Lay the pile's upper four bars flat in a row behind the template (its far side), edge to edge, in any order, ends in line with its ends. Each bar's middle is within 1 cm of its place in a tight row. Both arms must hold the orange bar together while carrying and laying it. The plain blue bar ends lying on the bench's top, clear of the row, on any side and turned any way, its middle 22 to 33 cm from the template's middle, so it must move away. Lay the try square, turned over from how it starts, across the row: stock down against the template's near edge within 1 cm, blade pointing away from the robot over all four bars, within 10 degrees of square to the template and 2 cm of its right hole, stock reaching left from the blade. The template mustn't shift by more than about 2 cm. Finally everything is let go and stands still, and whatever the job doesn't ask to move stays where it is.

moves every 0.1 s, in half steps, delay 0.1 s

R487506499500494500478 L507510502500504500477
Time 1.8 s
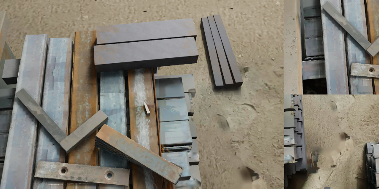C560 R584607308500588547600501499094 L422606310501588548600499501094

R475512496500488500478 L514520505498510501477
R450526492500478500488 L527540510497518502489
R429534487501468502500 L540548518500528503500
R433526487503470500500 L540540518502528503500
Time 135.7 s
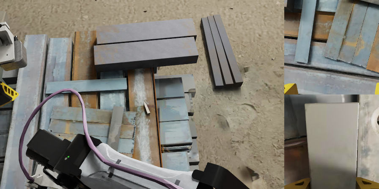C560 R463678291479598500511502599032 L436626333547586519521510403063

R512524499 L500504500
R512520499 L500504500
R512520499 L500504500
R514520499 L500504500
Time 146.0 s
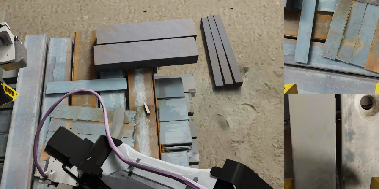C560 R467679294471595506510496599060 L436627333547586519521510403063

R498500504
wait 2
R499498498
R499496496
R501478487
R501460482
R511426477
R521390477501500504500
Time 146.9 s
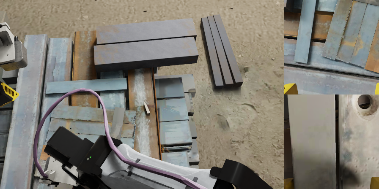C560 R467679295472596507510495599060 L436627333547586519521510403063

R534358478500500510500
R542342479496500515500
R556348479492498516500
R568362478487496517500
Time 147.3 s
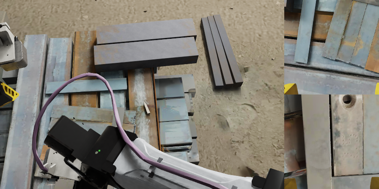C560 R471661295469594511512493599060 L436627333547586519521510403063

R570380471485494513500
R566388464483492515500
R548410460484490512500
R535430460485490511500
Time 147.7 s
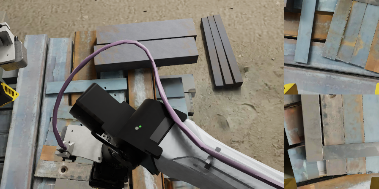C560 R482644297463593510515496599060 L436627333547586519521510403063

R518454460489490508500
R511470460490490507500
R504474465490490507500
R502474469493492508500
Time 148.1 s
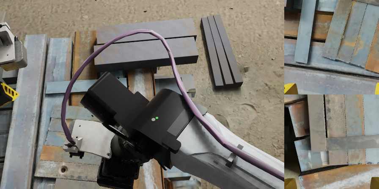C560 R485640296462592507514498599060 L436627333547586519521510403063

R500474470493494508500
R500472473494494509500
R500472473494494509500
R500472473494494509500
R500472473494494509500
R500472473494494509500
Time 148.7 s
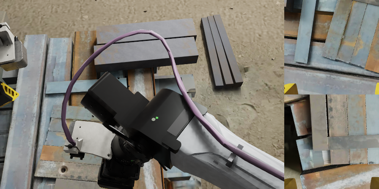C560 R485640295462592506513499599060 L436627333547586519521510403063

R500476476496494508500
R500484483496496505500
R500496490
R500504493
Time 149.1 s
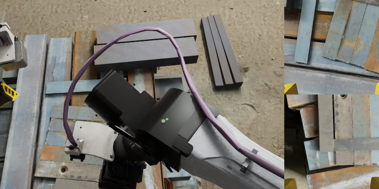C560 R485636293458591504511501599060 L436627333547586519521510403063

R498504494
R499504496
R499504496
R499504496
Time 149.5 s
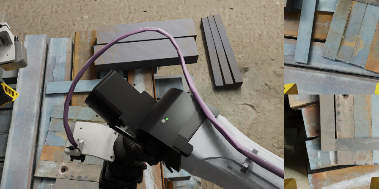C560 R485636293458591503511502599060 L436627333547586519521510403063

R499504496
R499504496
R499504496
R499504496
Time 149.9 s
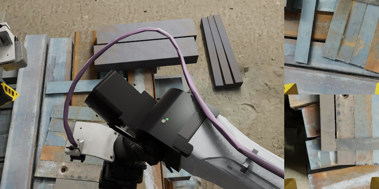C560 R485636293458591503511502599060 L436627333547586519521510403063

R500504497
R502504499
R500504500
R500504500
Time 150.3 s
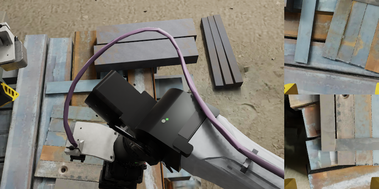C560 R485636293458591503511502599060 L436627333547586519521510403063

R500504500
R500504500
R500504500
R500504500
R500504500
R500504500
R500504500
R500504500
R500504500
done
